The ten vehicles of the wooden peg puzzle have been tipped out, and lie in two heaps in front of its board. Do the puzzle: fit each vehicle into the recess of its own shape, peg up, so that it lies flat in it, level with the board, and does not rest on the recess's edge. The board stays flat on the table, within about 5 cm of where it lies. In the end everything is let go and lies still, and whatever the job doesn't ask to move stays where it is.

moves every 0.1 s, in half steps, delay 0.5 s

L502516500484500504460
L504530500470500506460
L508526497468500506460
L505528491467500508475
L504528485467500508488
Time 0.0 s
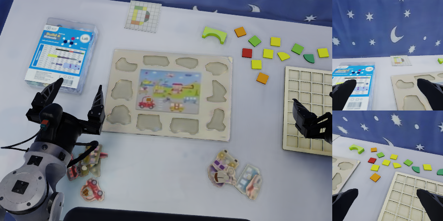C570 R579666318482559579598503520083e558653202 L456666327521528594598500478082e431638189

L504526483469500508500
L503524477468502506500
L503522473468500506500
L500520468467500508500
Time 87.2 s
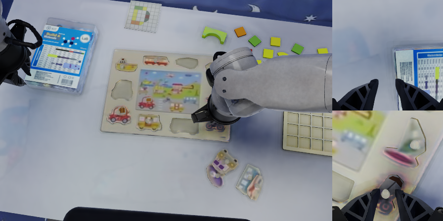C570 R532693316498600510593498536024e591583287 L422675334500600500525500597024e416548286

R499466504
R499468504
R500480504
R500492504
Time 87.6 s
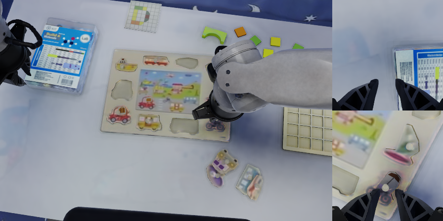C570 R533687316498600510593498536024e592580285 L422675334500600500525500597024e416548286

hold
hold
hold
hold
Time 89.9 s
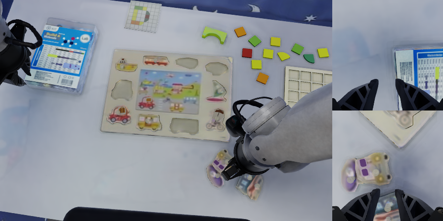C570 R546689285496600501580502560024e579553284 L422675334500600500525500597024e416548286

hold
hold
hold
R500512502
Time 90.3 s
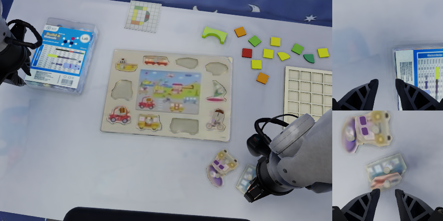C570 R554686276497600496579505561024e574546281 L422675334500600500525500597024e416548286

R497524504
R495530507
R495530505
R495526505498500500500
R496520502
R498516500
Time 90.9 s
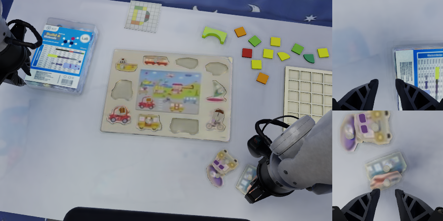C570 R554688276497600496579505561024e574547282 L422675334500600500525500597024e416548286

R500512498
R498510500
R498508502
R498506502
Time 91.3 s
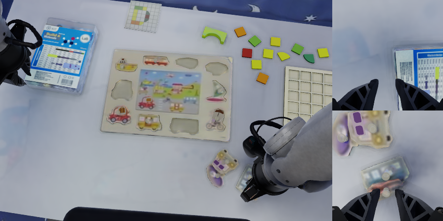C570 R553693277497600496579505562024e574553286 L422675334500600500525500597024e416548286

R500502502500500500477
R498502502500500500477
R498502502500500500489
R498500502500500502491
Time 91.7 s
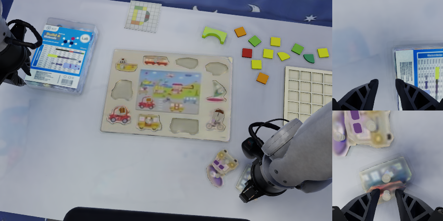C570 R553695276497600495579505561024e574555288 L422675334500600500525500597024e416548286

R500500502500500502491
R500502502500500500491
R502492502
R502484502
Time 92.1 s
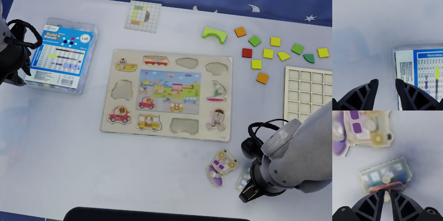C570 R553695276497600495579505561010e574555288 L422675334500600500525500597024e416548286

R500476500
R500472496
R500468496
R501468496
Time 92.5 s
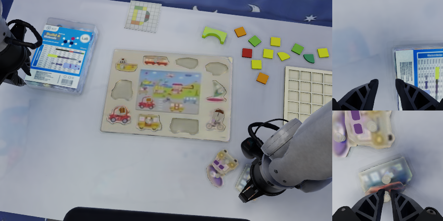C570 R553695277496600495579506562010e574555288 L422675334500600500525500597024e416548286

R501468496
R501470496
R500476496
R500476496
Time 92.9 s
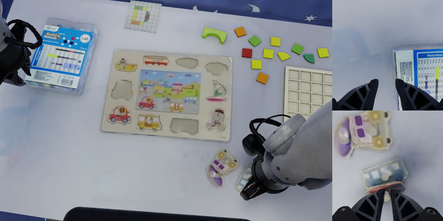C570 R553691277497600495578505562010e574551285 L422675334500600500525500597024e416548286

R500472496
R501470496
R501470496
R500470496
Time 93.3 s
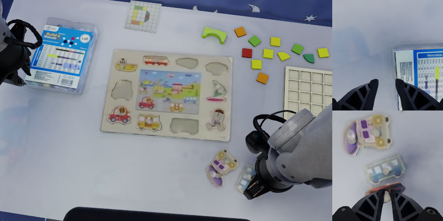C570 R553685277497600496578505562010e574544280 L422675334500600500525500597024e416548286

R500468498
R500476496
R500488496
R499496494
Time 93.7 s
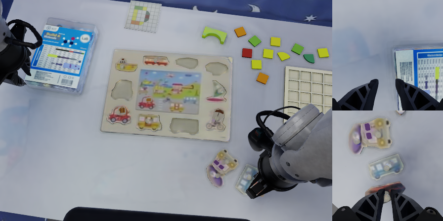C570 R553679277497600495578505562010e573539276 L422675334500600500525500597024e416548286

R501498496
R501500494
R500500496
hold
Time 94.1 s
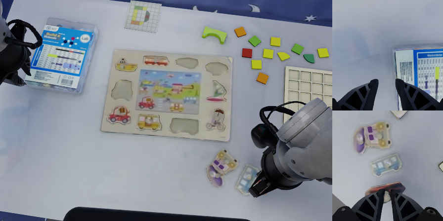C570 R553674277497600496578505562010e573535271 L422675334500600500525500597024e416548286

hold
hold
R501500506502498500491e500500500
R499504524504492501491e495502507
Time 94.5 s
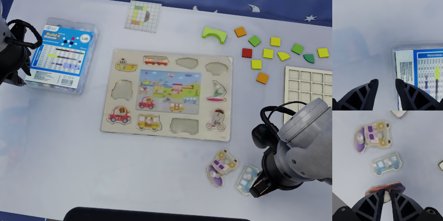C570 R553674277497600495579505562010e573535270 L422675334500600500525500597024e416548286

R498508553508482501491e486506516
R498512581514474500491e477510525
R492514600516464502491e470514532
R486516611514456502491e462520537
R479518620514448500491e457526542
R469518623516442498491e453530544
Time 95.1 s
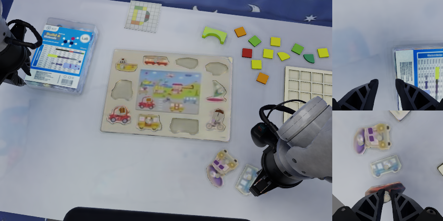C570 R553675280496600497576505565010e572535271 L422675334500600500525500597024e416548286

R456520618514436498491e451536544
R448520613510432497491e447540545
R443522606507430493491e445546543
R436524599505428489491e444550539
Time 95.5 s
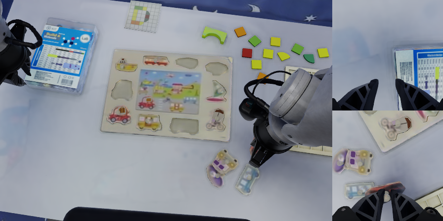C570 R551677299495600505554498584010e566538278 L422675334500600500525500597024e416548286

R432524589504428487491e444552535
R431522581504430485491e445552531
R432520573504434483491e449552525
R432518569504440483491e450552520
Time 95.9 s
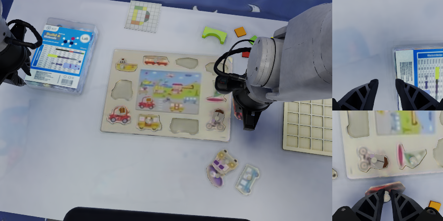C570 R542681322493599510509490599010e556545286 L422675334500600500525500597024e416548286

R437514560504446481491e454550516
R442510554506454483491e459544511
R447508545506462485491e465538508
R458504535504470487491e470532506
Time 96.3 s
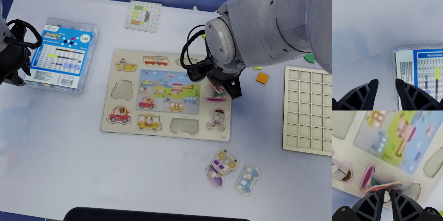C570 R530685340499599510457490590010e545555293 L422675334500600500525500597024e416548286

R465502527503478492491e478524503
R478500517501486496491e486514502
R487502506e494506501
R494502501
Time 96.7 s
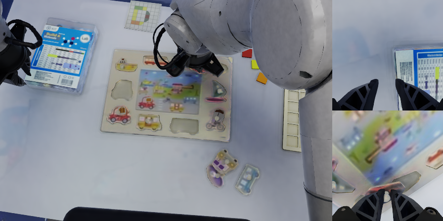C570 R519688351508599515426496567010e536564296 L422675334500600500525500597024e416548286

hold
hold
hold
hold
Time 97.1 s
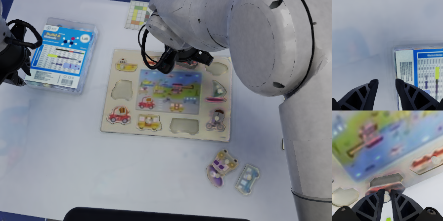C570 R514688356512598518417500556010e532568296 L422675334500600500525500597024e416548286

R500512502
R502524504502500498491
R504530501
R504524501e519526510
R504512503e528518511
R498506500
R498502498
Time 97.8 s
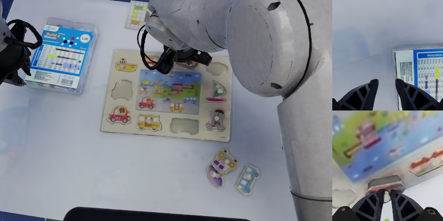C570 R514690356512598518417500556010e532570297 L422675334500600500525500597024e416548286

R502502500
hold
Re519506504
Re521508505
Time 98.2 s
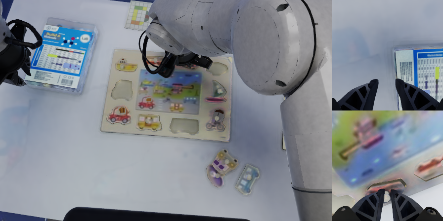C570 R515693356513597518417500556010e535574298 L422675334500600500525500597024e416548286

hold
R500504500
R502506502
R502506502
R500504502
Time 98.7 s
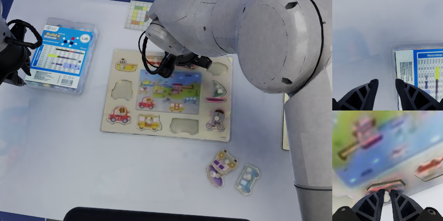C570 R515694357513597519417500556010e536574299 L422675334500600500525500597024e416548286

R500502502500500500515e517510504
R502502502500500500515e517508504
R502502500500502500512
hold
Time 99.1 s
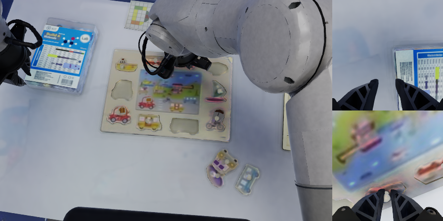C570 R514695356512598518417500556010e537575299 L422675334500600500525500597024e416548286

hold
hold
hold
R500490502
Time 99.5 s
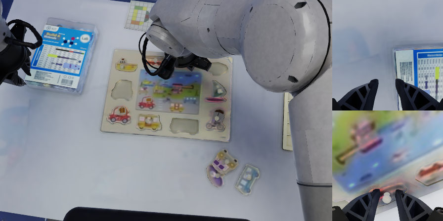C570 R514695356512598518417500556023e538576299 L422675334500600500525500597024e416548286

R500480502
R500472502
R500470498
R500468498
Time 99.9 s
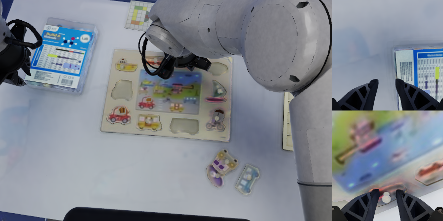C570 R514695356513598518417500556024e538576299 L422675334500600500525500597024e416548286

R500470498
R498470498
R498470498e516482496
R500468500e518482496
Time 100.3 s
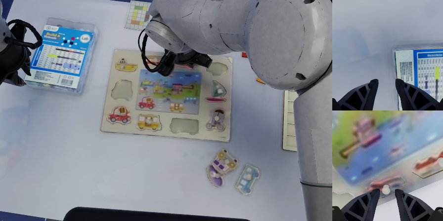C570 R515691357513597518418500557024e539574299 L422675334500600500525500597024e416548286

R500472500
R498484498
R498494498
hold
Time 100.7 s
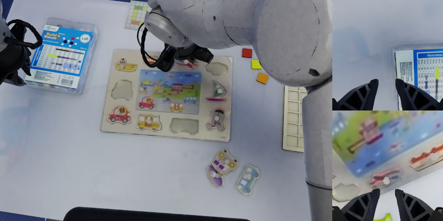C570 R515686357513597518417500556024e540569298 L422675334500600500525500597024e416548286

hold
hold
R502500498500498500500e502496500
R508500499502492498500e504494500
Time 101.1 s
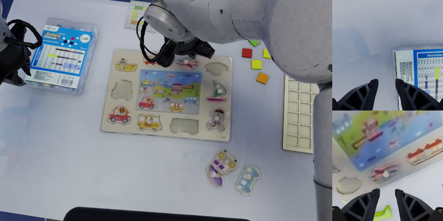C570 R515681357513597519418500557024e542567297 L422675334500600500525500597024e416548286

R518502502503486496500e508492499
R526502501505480491500e510490497
R532504498507474489500e512486497
R531506492507468489500e513484494
R534508486505464489500e515482494
R534508478501460488500e515480494
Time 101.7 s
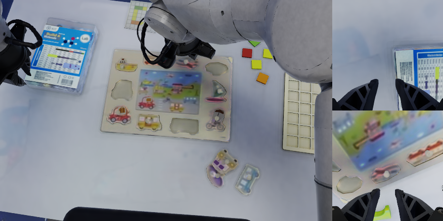C570 R515681357513597520415500553024e543566297 L422675334500600500525500597024e416548286

R533508470499454488500e517478492
R527512458497452490500e519476490
R527514444493450491500e521476489
R524516431489448493500e521476489
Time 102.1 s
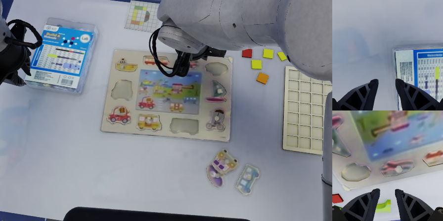C570 R520682356514595528406504534024e545563296 L422675334500600500525500597024e416548286

R522516419487450496500e521476487
R521516407483450496500e521476487
R519514397481450496500e519476488
R519512391480454499500e518478486
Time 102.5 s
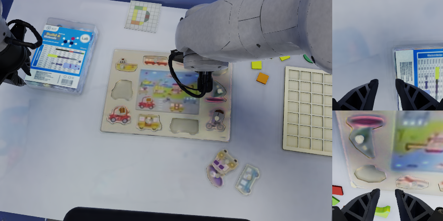C570 R525684350511594532401511500024e548559295 L422675334500600500525500597024e416548286

R518508385478456499500e519480488
R518504387478460499500e517482488
R519502391478464501500e515482488
R518500401478468501500e513486488
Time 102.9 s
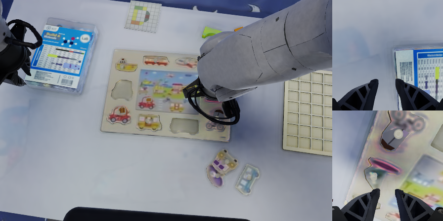C570 R529687333502597525408512462024e553555292 L422675334500600500525500597024e416548286

R517496411480474500500e513488490
R513494428486478502500e511490491
R511496446490484501500e507492493
R508498469494492501500e503496496
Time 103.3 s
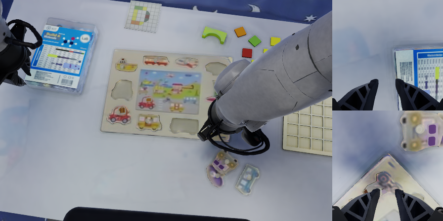C570 R531689311497599510426504433024e556551290 L422675334500600500525500597024e416548286

R504498487e502498498
R501500496
R502500500
hold
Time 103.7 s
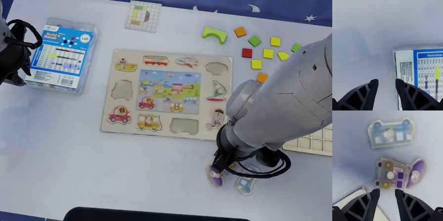C570 R534688294495600497439495421024e558548288 L422675334500600500525500597024e416548286

hold
R504512500
R508522499
R512530497498500498500
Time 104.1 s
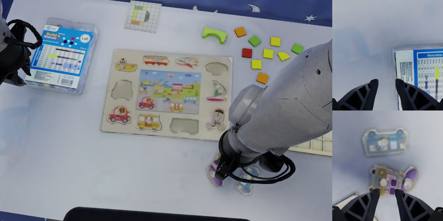C570 R535688292495600495441493419024e558548288 L422675334500600500525500597024e416548286

R510528497
R506522499
R502518500
R500514500
R500510500
R500506500
